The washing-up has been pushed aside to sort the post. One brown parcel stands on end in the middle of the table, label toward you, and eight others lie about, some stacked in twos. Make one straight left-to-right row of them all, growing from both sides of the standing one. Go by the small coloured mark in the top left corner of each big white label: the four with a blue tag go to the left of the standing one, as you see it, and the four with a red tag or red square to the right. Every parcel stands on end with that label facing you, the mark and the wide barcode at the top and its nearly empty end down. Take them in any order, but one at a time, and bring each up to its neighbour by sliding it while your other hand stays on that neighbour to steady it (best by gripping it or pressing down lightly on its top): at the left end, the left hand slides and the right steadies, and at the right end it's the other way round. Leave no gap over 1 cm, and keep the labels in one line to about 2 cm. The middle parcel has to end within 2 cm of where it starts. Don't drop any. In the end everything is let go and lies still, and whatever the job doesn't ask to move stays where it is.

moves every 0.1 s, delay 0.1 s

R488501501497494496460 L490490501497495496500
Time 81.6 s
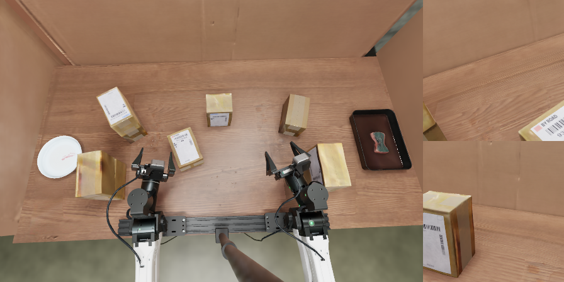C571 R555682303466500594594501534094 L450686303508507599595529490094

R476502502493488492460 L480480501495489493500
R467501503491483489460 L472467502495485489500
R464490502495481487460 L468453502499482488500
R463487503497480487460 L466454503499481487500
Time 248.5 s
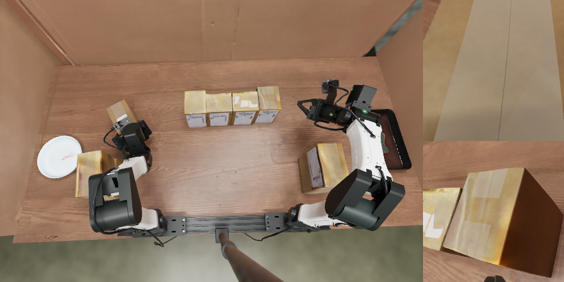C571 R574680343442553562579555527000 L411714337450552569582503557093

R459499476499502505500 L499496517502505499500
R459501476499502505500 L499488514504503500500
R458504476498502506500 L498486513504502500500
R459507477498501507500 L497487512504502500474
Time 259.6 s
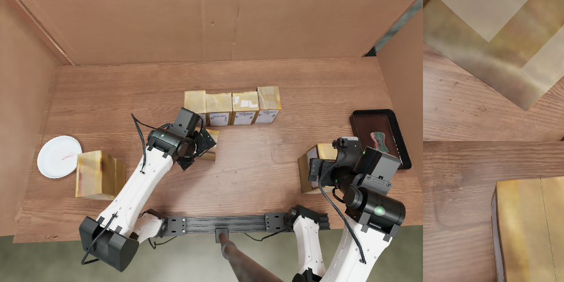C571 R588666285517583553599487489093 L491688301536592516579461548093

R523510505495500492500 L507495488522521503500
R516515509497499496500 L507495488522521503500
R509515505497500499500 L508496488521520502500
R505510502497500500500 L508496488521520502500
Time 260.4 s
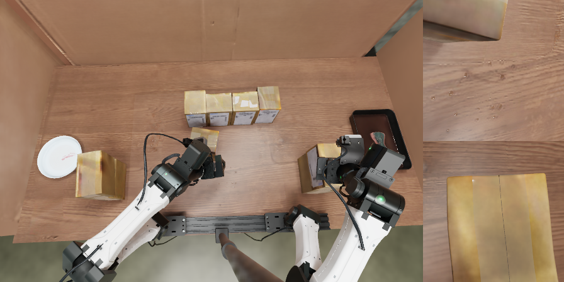C571 R594669287523583551597479491093 L499692289547583532588453493093

R502502501 L509497493523519501500
R502501501 L508498494523519501500
L508498495523518501500
L508498497524518501500
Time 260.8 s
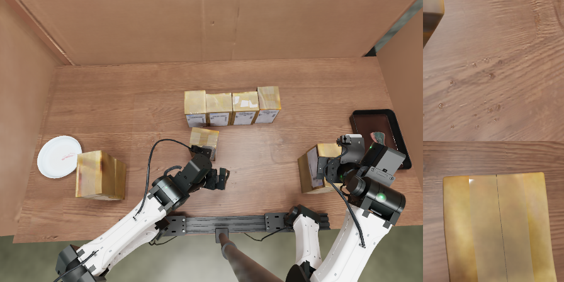C571 R595670287523584550597480490093 L503695286555575537583456466093

L508497498524518501500
L507497499525517501500
L508497499525517501500
L508497499526516502500
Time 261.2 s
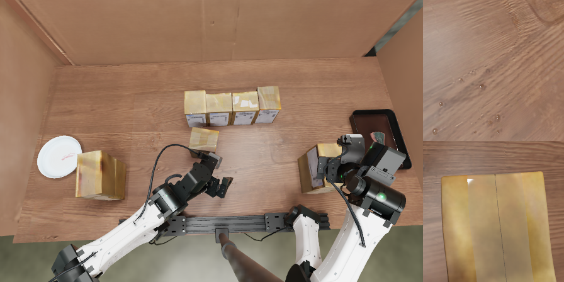C571 R595670287523584550597480490093 L507697284563565542574465443093

L509498501526515502500
L510498502527515502500
L511500504522511502500
L511501505516508503500
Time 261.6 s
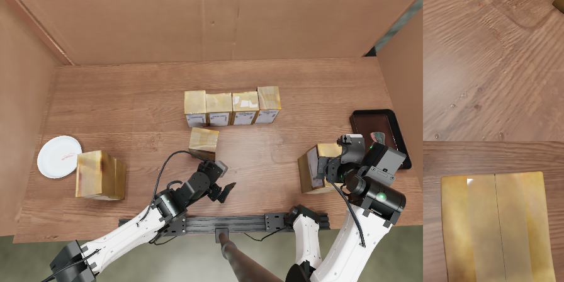C571 R595670287523584550597480490093 L511699283571554546563480425093

L510502507511505503500
L508500507509503502500
L507498506507501501500
L506497506505500500500
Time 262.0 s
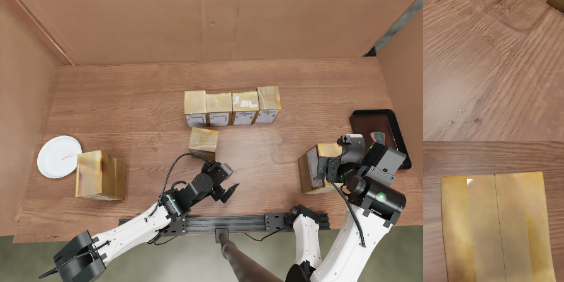C571 R595670287523584550597480490093 L514701284571553546560487421093

L506496507504500499500
L507496508504500499500
L506496507504500500500
L504495505503500500500
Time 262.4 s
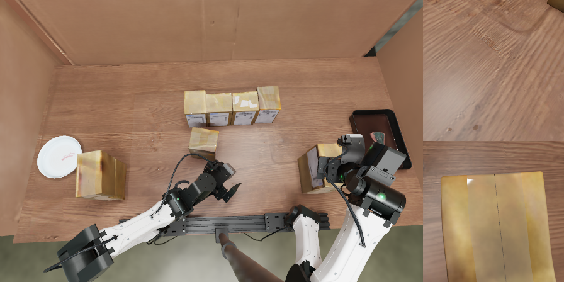C571 R595670287523584550597480490093 L516703285571553546560487421093

L503491505504500499500
L503488506504500498500
L503488506504500498500
L502489505504500498500
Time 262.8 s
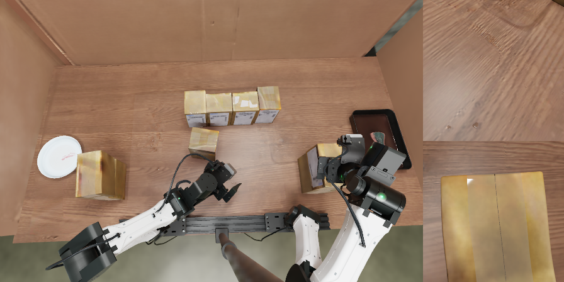C571 R595670287523584550597480490093 L516704285571554546560488421093

L502489505504499498500
L502490505503499498500
L502491504
L502491503
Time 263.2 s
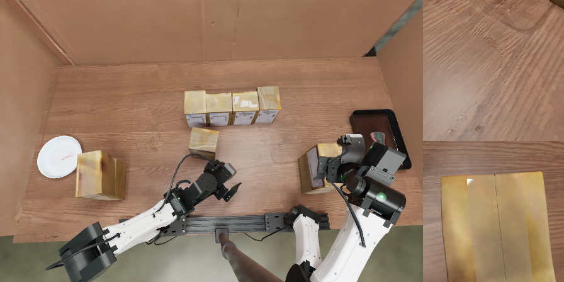C571 R595670287523584550597480490093 L516703285571553547560489421093

L502492503
L503492502
L502494501
L501497501
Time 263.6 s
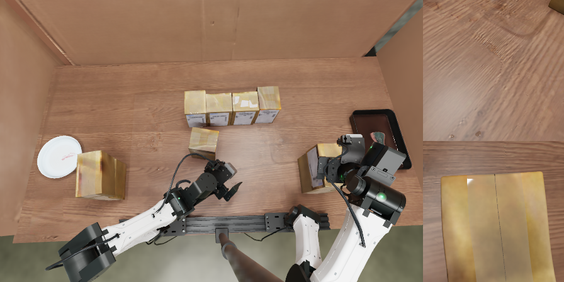C571 R595670287523584550597480490093 L517701286572551547560489421093

hold
hold
hold
R500503501
R501505502
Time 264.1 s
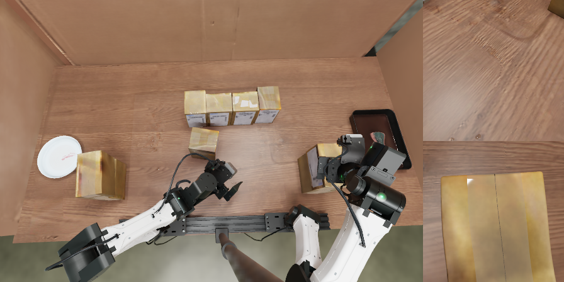C571 R595670287523584550597479490093 L517701286572551548560489421093

R500509502
R500513501498500502500
R499515500497500502500
R499512500498500502500
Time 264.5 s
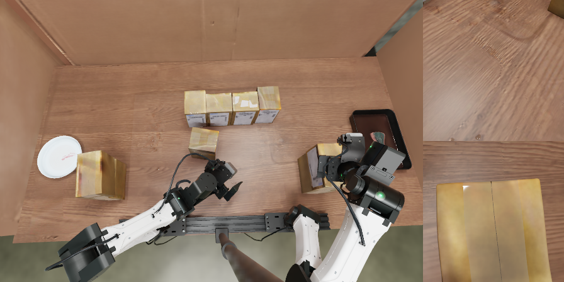C571 R596671289523583551597479490093 L517701286572551548560489421093

R499513500
R499513501
R500514501
R500514502
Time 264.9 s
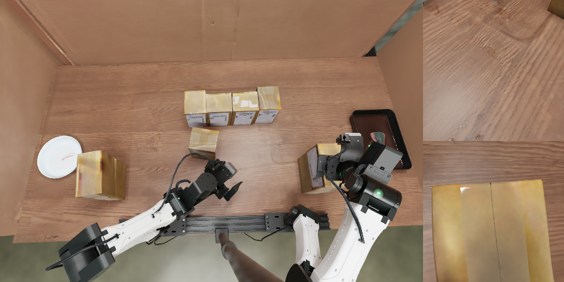C571 R596673289523583551597479490093 L517701286572551548560489421093

R499513501
R498514501497500502500
R498514502
R498515503
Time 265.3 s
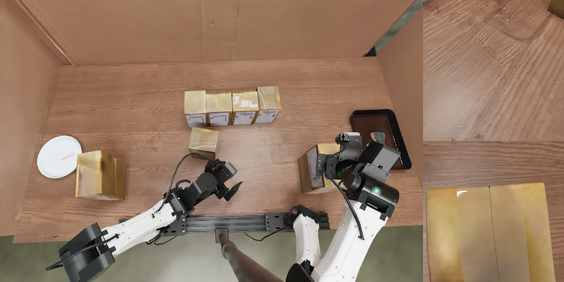C571 R597675291523583551597479490093 L517701286572551548560489421093

R497515503498501501500
R496514502
R496512501
R497510499
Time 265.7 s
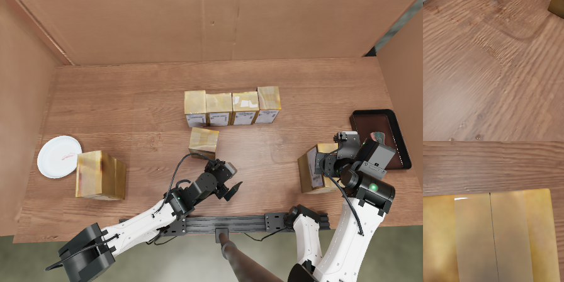C571 R597677292524583550597479489093 L517701286572551548560489421093

R497508499
R496508499
R496507499
R496508499
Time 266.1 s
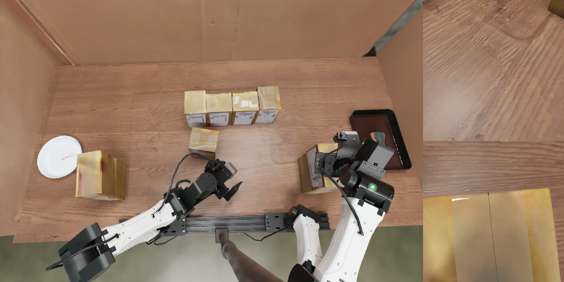C571 R597678292524583550597479489093 L517701286572551548560489421093

R497505499
R498503499
hold
hold
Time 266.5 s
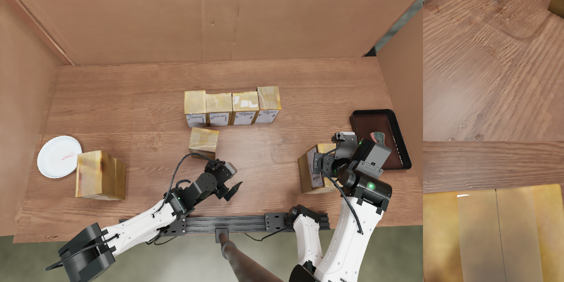C571 R597679292523584549597480489093 L517701286572551548560489421093

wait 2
R503500499500501500500
R506500498500502499500
R508500496500504499500
R510499496500504499500
R510499496501505499500
R508499497501503499500
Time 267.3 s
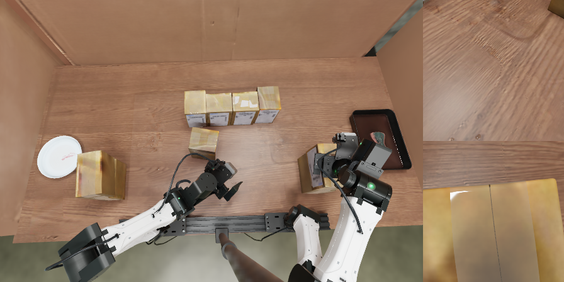C571 R598680291524584548597480486093 L517701286572551548560489421093

R506499498
R504502500
R503504502
R503506503
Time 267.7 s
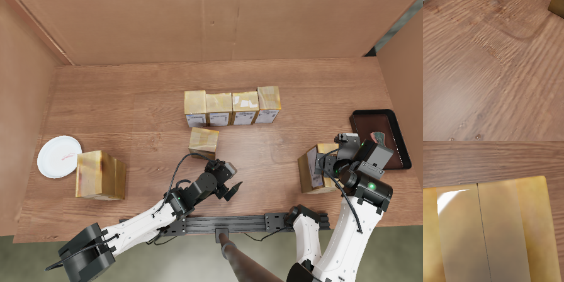C571 R599680291525584548597480485093 L517701286572551548560489421093

R502507504
R502507504
R501506503
R500506503500499502500
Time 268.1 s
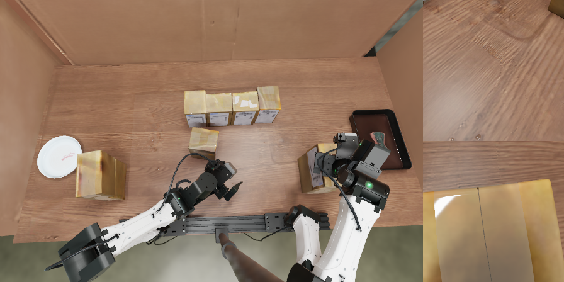C571 R599682293526583549597479485093 L517701286572551548560489421093

R500506504500497504500
R499507506500495507500
R498506506501494507500
R497505506501493507500
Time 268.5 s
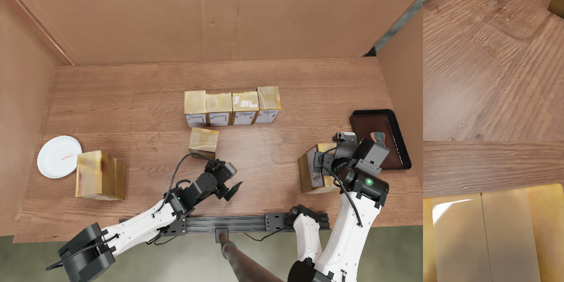C571 R599685294520585548598484487093 L517701286572551548560489421093

R496505507502493508500
R496505507502492508500
R496504506502493507500
R497502508503492507500
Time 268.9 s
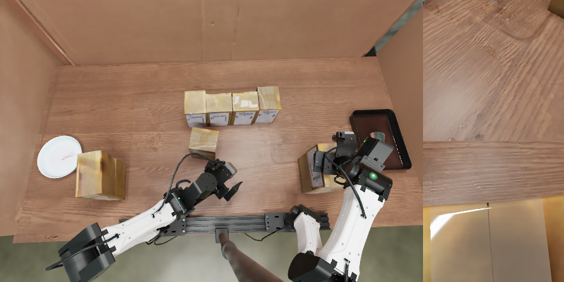C571 R599688295512587548599491492093 L517701286572551548560489421093

R497501509504492507500
R498501510504492508500
R498501507503493505500
R499501504502495502500
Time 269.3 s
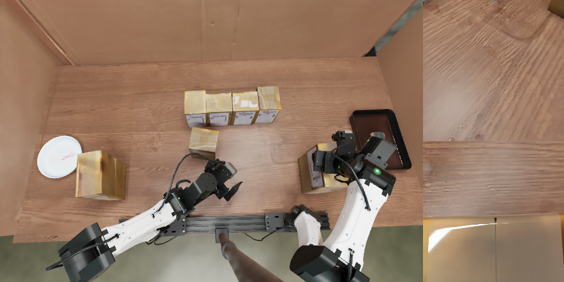C571 R598690297503588548600498498093 L517701286572551548560489421093

R499498502502497500500
R500498501
R500498501
R500498501
R500498501
R500498501
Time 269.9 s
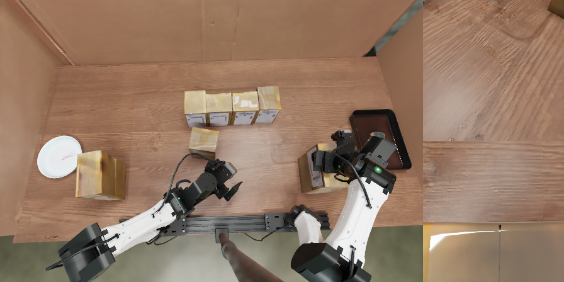C571 R598690297502588548600498499093 L517701286572551548560489421093

R500498501
hold
hold
hold
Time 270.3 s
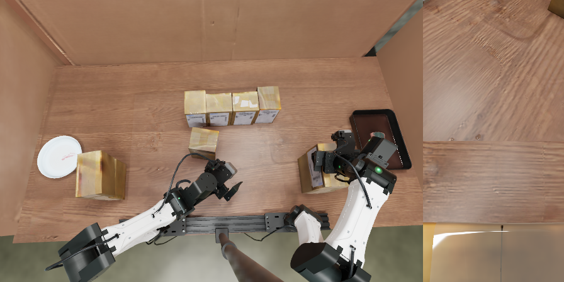C571 R598690297501587549600498500093 L517701286572551548560489421093

hold
hold
R500499500500500500475 L495490495
R500499500500500500475 L489481491
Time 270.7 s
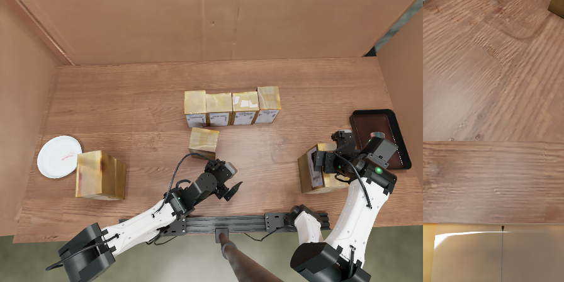C571 R598690297501587550600499500082 L516702285571553547560489421093

R500493500500500500486 L487468491
R501486500500500500488 L489460493503500497500
R501480501500500500488 L489462493502500497500
R503475503501500499488 L488465493
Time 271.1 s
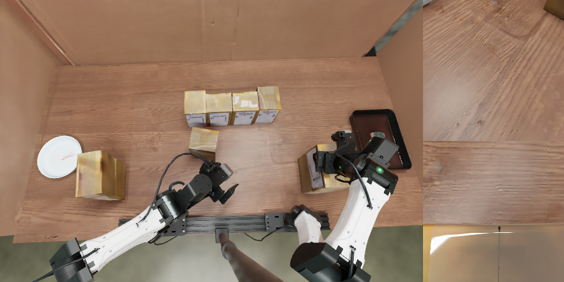C571 R597688296500588548600500500081 L512692282571553547560490421093

R496469507502502498490 L489470493
R488464509501504498490 L490473494
R477468512501509499490 L494483496
R471474513501513499490 L497491498
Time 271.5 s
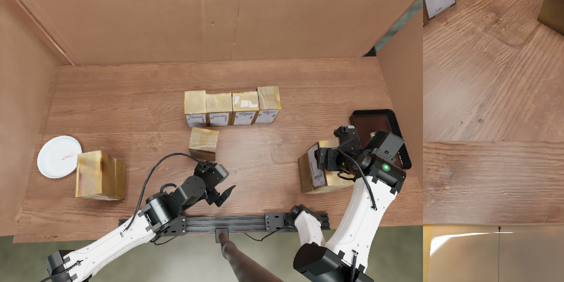C571 R593680299500588548600500501081 L509683280572551548560490421093

R468483510501518500490 L498497499
R469485509502521500490 L498499499
R471489509502524501490 L498499499
R473492511503525501490 L499498499
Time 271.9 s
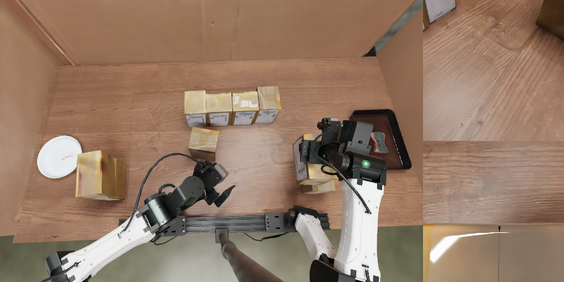C571 R578678302502589546600502493081 L508683280572551548560490421093

R476499513503526500490 L499498499
R478506515503526499490
R481515514502527498490
R484522511502526497490
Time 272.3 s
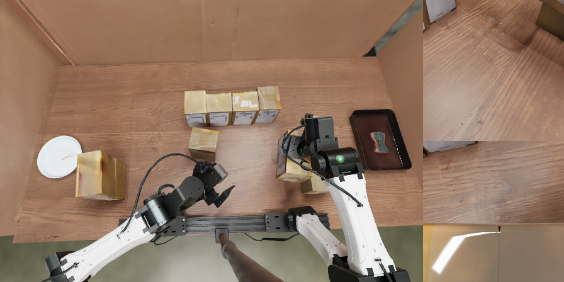C571 R567681306508589545597503477081 L508682280572551548560490421093

R486529508501526496490
R486531506501525495490
R484529506502525495490
R482527505503525495490
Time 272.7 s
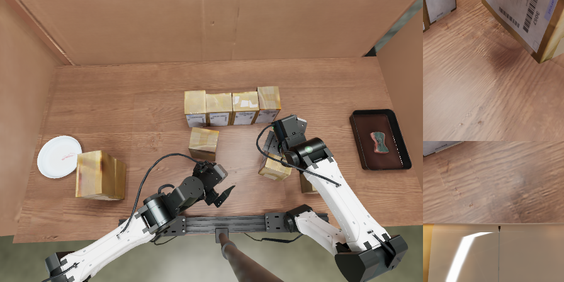C571 R558692308518590540591500459081 L508682280572551548560490421093

R481525505505525495490
R479525505506525496490
R481523506507522496490
R483520506508519496490
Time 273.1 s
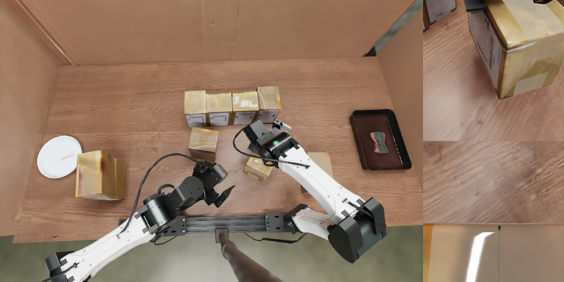C571 R550703308528590533581495442081 L508682280572551548560490421093

R489511507509515497490
R493508508509510498490
R497507508508507498490
R499509505506504496490
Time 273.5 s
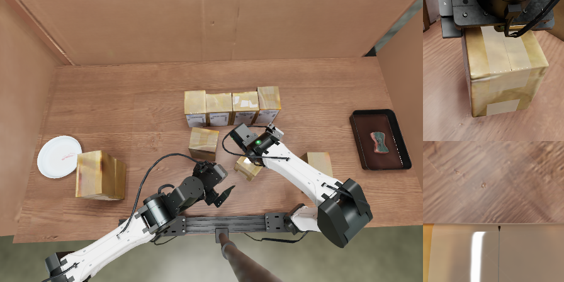C571 R546708309531589533574499433081 L508682280572551548560490421093

R502511501504503495490
R503510500503502495490
R504508500503501495490
R504507500503500495490
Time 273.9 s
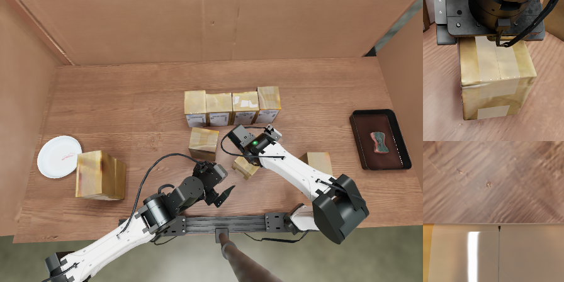C571 R545711309532589533572500431081 L508682280572551548560490421093

R504507500503500495490
R503507501503500495490
R503507501503500495490
R504504500503500494490
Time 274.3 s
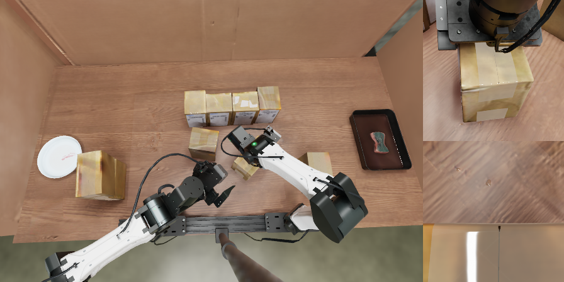C571 R545714309532589533572500431081 L508682280572551548560490421093

R504501500502500494490
R504500501503500495490
R503499501503500495490
R503499501503500495490
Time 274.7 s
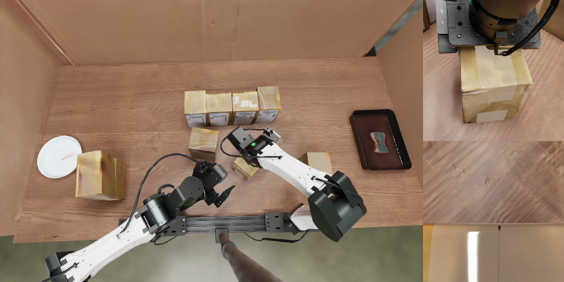C571 R545714309533588533572500431081 L508682280572551548560490421093

R503499501502500496490
R503500500501500497490
R503500500
hold
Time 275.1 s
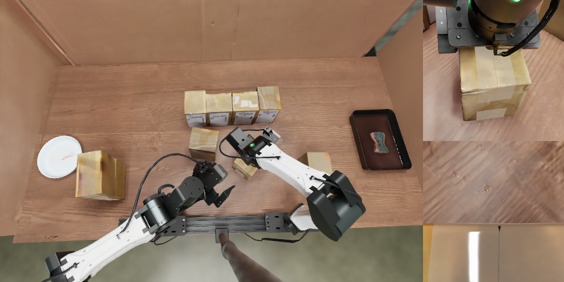C571 R546714310535587535572499431081 L508682280572551548560490421093

hold
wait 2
R500503499
R500506499
R499505499
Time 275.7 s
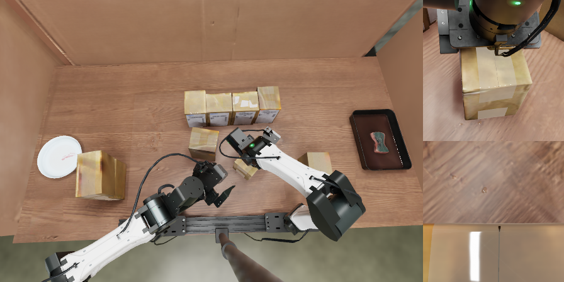C571 R547715309536586535572497431081 L508682280572551548560490421093

R498503501
R498502501500500501514
R498502501500500501514
R498502501500500501510
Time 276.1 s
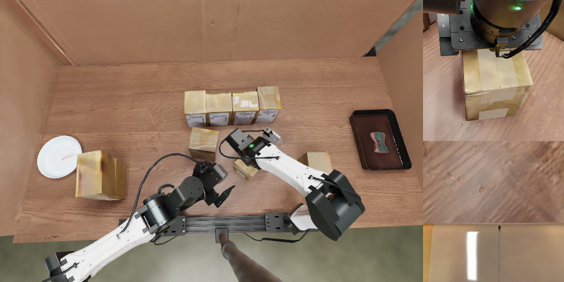C571 R547715309537586535572497431093 L508682280572551548560490421093

R498502501
R499502500
hold
R493487499502500502500
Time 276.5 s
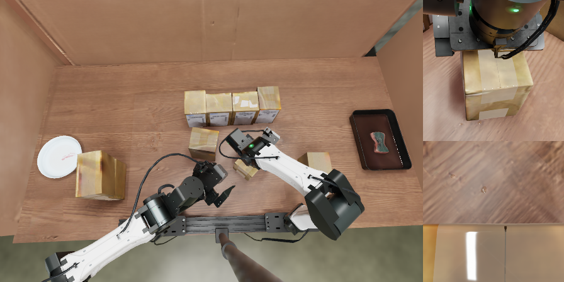C571 R546715310536586535572498431093 L508682280572551548560490421093

R486473500503499504500
R482467502505500505500
R480461503507500507500
R482461497506501506500
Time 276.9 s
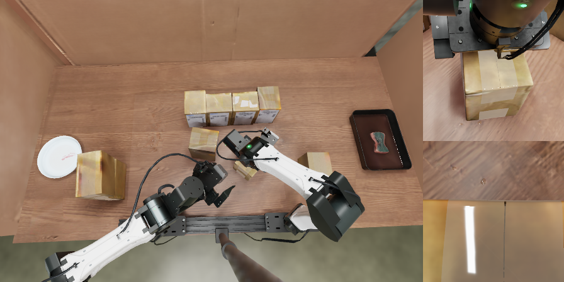C571 R544710308536586535573497432093 L508682280572551548560490421093

R484461493504501505500
R483460494504502505500
R493462503502502508500
R503464512500501511500
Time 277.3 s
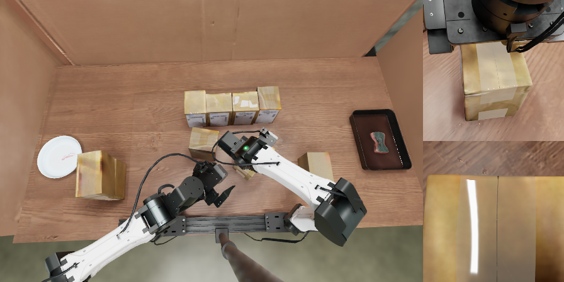C571 R540702304536587534574496432093 L508682280572551548560490421093

R516470519498498513500
R525474523496495513500
R518469516497487513500 L505512502
R506462510500481514500 L510523505
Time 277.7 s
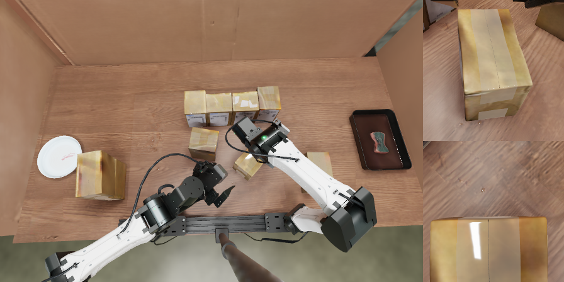C571 R549696309528591529572500431093 L509681281573549548560490421093

R490455500503478513500 L513537504498501502500
R482453493504478512500 L512555501495501506500
R479454486503479511500 L507555503496501506500
R480456485503481511500 L501550506497500505500
